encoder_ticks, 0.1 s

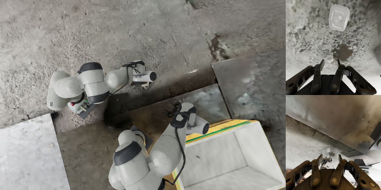R joints -19 -9 -6 -153 38 125 41, 368 -354 278, 5 54 -84, -100 6 -2, 63. L joints -57 48 21 -108 8 134 43, 472 54 61, -2 48 -88, -100 -2 1, 51. Camera 199 -219 1274, 13 9 -99, 60 -80 0
1830,1946,1982,311,2485,3466,2509,63,1400,2597,2286,818,2135,3571,2534,51

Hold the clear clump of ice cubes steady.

1830,1946,1982,311,2485,3466,2509,62,1397,2624,2293,854,2141,3554,2531,51
